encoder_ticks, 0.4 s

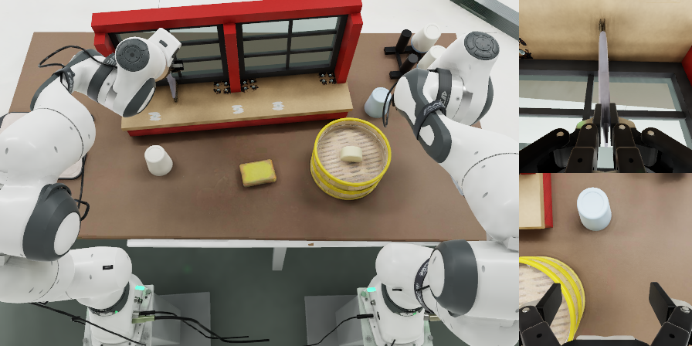R joints -14 -28 7 -143 8 130 -14, 461 -439 205, 27 2 -96, 7 -100 0, 88. L joints 3 -10 -22 -134 19 157 -38, 592 263 199, 56 4 -83, -10 99 -2, 11. Camera -175 -22 1135, 42 1 -91, 0 -100 -1
1892,1734,2130,419,2141,3528,1890,88,2082,1938,1797,522,2262,3832,1613,11

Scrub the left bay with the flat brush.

1892,1734,2130,419,2141,3528,1890,88,2095,1981,1751,560,2329,3809,1541,0
